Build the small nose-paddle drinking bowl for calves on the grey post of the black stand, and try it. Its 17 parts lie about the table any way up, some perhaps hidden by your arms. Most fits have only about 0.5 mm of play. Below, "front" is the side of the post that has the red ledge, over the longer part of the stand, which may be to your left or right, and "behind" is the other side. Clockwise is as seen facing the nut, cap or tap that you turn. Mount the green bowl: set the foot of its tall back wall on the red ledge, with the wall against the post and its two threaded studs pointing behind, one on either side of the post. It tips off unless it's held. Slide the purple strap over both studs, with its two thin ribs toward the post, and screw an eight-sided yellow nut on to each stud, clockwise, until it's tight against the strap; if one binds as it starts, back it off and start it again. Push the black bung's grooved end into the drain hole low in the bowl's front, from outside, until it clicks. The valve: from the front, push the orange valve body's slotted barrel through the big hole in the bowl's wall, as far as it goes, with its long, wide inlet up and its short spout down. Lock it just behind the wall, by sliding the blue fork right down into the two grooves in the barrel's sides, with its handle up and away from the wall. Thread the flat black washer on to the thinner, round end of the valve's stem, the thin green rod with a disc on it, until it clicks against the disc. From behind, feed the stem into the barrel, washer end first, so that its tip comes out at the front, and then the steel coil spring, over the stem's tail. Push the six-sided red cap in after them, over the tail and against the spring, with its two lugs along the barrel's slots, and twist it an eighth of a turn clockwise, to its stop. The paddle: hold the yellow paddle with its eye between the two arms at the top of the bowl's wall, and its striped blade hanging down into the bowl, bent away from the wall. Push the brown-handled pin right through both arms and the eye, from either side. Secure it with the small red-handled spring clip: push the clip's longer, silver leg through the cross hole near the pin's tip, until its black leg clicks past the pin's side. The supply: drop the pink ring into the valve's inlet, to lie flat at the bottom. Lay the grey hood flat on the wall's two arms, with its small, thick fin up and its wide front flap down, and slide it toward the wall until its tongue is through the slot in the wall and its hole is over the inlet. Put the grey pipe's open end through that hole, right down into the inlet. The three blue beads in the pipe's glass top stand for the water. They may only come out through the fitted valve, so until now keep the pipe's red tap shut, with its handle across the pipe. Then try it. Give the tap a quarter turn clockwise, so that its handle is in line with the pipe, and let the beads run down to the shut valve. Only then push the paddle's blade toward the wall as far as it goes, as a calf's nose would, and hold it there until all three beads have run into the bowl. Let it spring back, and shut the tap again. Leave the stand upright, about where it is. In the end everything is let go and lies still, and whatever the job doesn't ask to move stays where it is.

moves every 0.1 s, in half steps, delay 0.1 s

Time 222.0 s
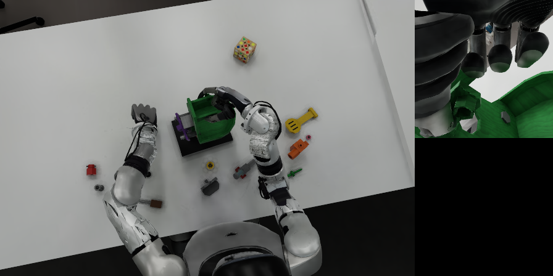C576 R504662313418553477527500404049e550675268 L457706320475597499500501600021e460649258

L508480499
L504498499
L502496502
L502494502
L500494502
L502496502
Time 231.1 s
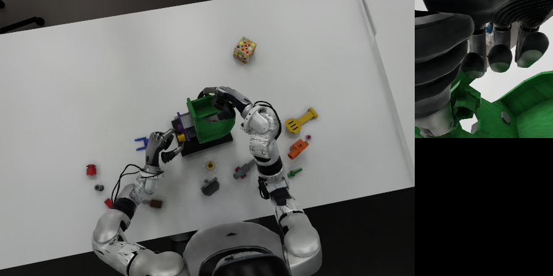C576 R504662313418553477527500404049e550675268 L487684300589518542476441577021e448669235

L500500502543500518490
L500500502543500518490
L500500502545500518490
L500500502545500520490
L500500502543500520490
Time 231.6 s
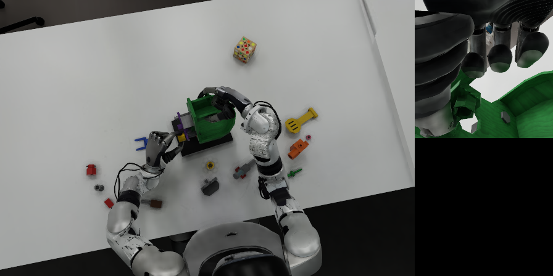C576 R504662313418553477527500404049e550675268 L488684300587513548483417553021e454674240

L500500502528500515490
L500498502515500509490
L502498502505502505490
hold
Le501504496
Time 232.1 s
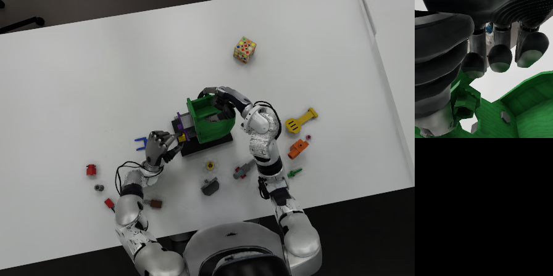C576 R504662313418553477527500404049e550675268 L488684299586510549489409539021e458675244

Le499504496
hold
hold
hold
L502498500500500500519
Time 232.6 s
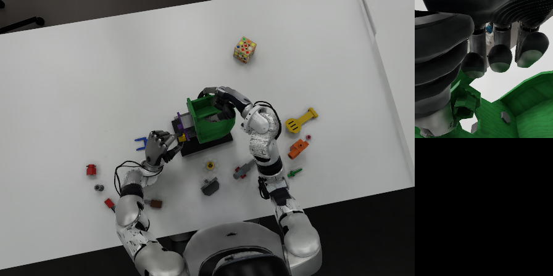C576 R504662313418553477527500404049e550675268 L488684299587511549490409539021e459675244

L502498500500500500519
L502498500500500498510
hold
L498502498
hold
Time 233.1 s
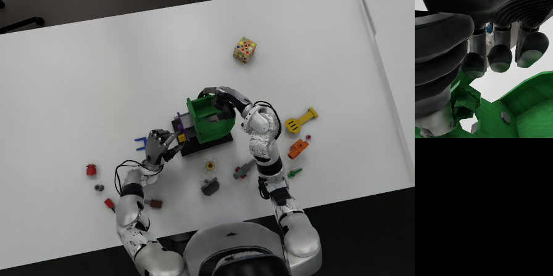C576 R504662313418553477527500404049e550675268 L488684300586511550490408538031e458675244

L495504495485500495510
L491506492469500490510
L493502495460498485509
L498496498460498483506
L500496500458498482500
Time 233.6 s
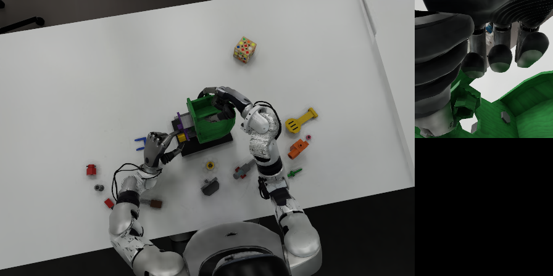C576 R504662313418553477527500404049e550675268 L487685299587516548485417554040e454675239

L500496502458500484500
L502496502456500484500
L502500500456500484500
L503504496454498484500
L503504496454498484500
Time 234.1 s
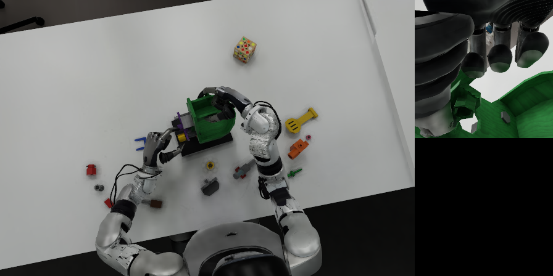C576 R504662313418553477527500404049e550675268 L486684300588520543477439576041e448671232

L503504496454500484500
L503506496454500484500e487484481
L502504498456500486500e487482483
L500504500455500488500
L500508498453500488500
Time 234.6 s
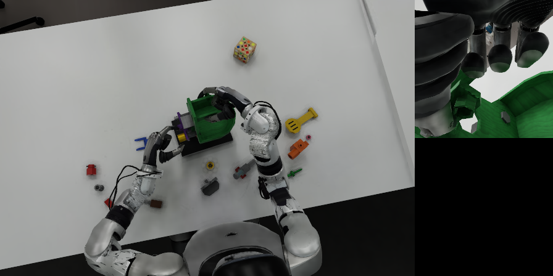C576 R504662313418553477527500404049e550675268 L486683300590522537471469590041e444666229

L500510498452500487500
L501514496452500487500
L501516496449500489500
L501516494449500489500
L501520494447500488500
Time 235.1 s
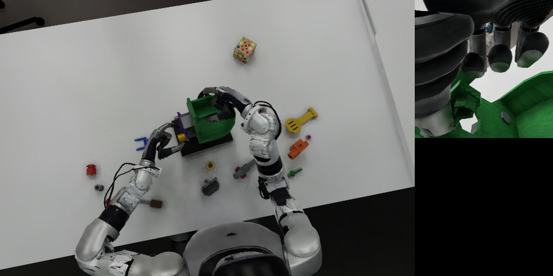C576 R504662313418553477527500404049e550675268 L486681301593522530470499595041e442660229

L501522492447500488496
L501526492445500488500
L503530492445502488494
L505534493443502488495
L504536489457502492493
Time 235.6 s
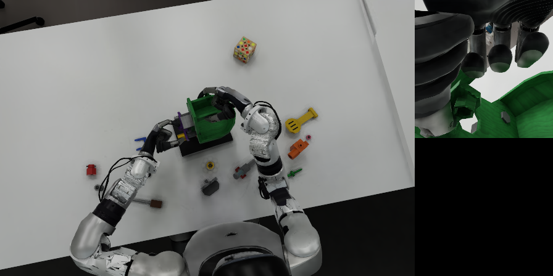C576 R504662313418553477527500404049e550675268 L486679303595521524471529591039e442655232

L505538483470502497495
L506540479478504498500
L506538479482504501500
L506538479482504501500
L506538479482504501500
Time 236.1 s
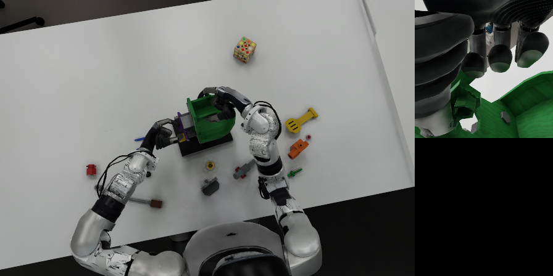C576 R504662313418553477527500404049e550675268 L486679304595520523471537588033e442654234

L506538479482504501478
L506538479482504501478
L507534481484506499495
L502522488492502501500
L502522488492502501500
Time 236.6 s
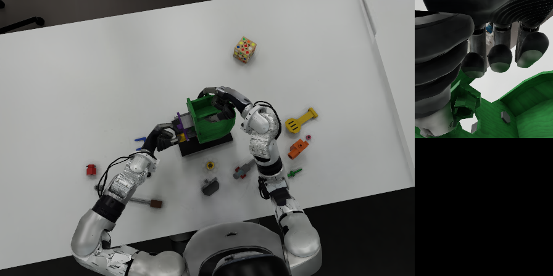C576 R504662313418553477527500404049e550675268 L487681303596521521472542586008e442654234

L502522488492502501500
L502522488492502501500
L502522488507502505500
L504522489522502512500
L504522491533502518500
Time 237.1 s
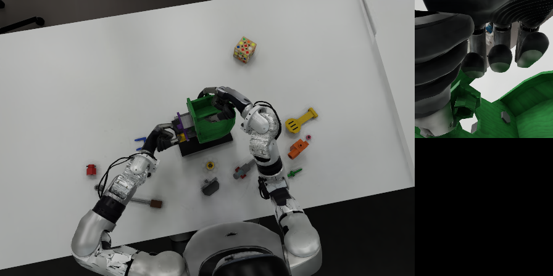C576 R504662313418553477527500404049e550675268 L487681303596520522472537588008e442655233

L502522490535502519500
L502524490535500519500
L501524492537500519500
L499526494537500521500
L499526494537500521500
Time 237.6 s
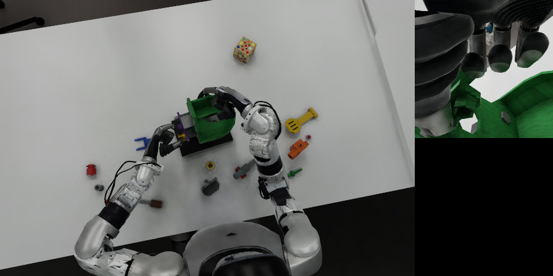C576 R504662313418553477527500404049e550675268 L488680302594521529470504595008e443660230

L497526493535498521500
L497526495535498521500
L496528497537498521500
L494528499537496521500e517542497
L494528501537494523500
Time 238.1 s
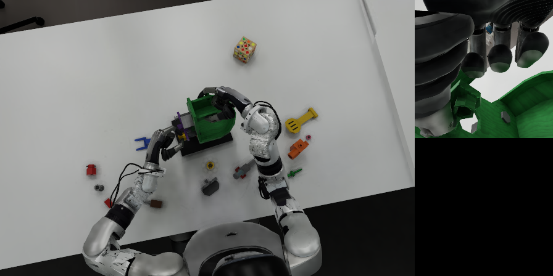C576 R504662313418553477527500404049e550675268 L489680300592519535471469591008e445666230

L493526505536494525500
L491526506536494525500
L491526506537494523500
L489524506537492523500
L488524508536492525500
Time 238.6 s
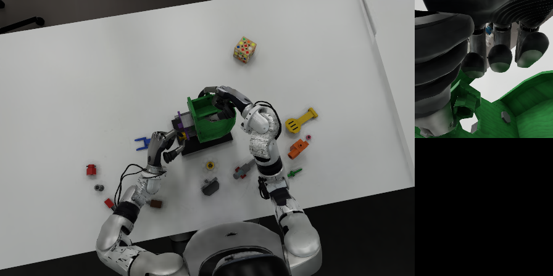C576 R504662313418553478526501403049e550675268 L489681299590514542475438575008e449673232

L488522510536490525500
L488520512538490525500
L485518514538490523500
R498502498 L485518514540490524500
R499504496 L485516514525488519500
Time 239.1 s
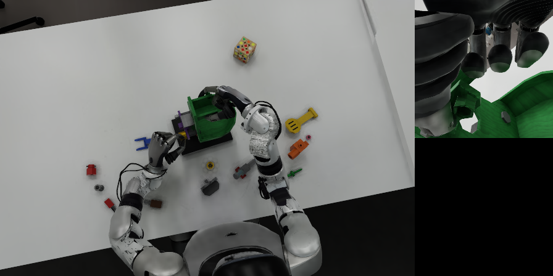C576 R504662313418553479525501403049e550675268 L490682298588509546482416551008e455677237

R499504496 L486516512509488516500
R497504493 L486512512500490510500
R497504493 L486510512499490508500
R497504493 L486512512499490508500
R499504494 L486512512498490510500
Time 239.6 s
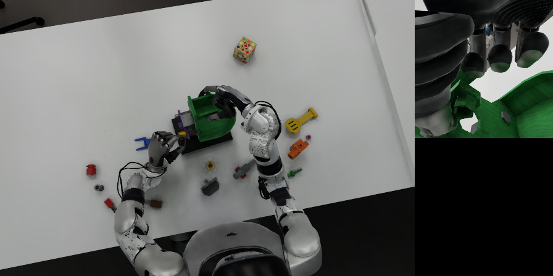C576 R504662314417553479525501403049e550675268 L490682298588508547484411543008e457677241

R499504494 L486512512498490510500
R497504493 L486512512496490509500
R497504493 L486510512499490508500
R497504493 L486510512499490508500
R497504493 L486510512499490508500
R497504493 L486512512497490508500
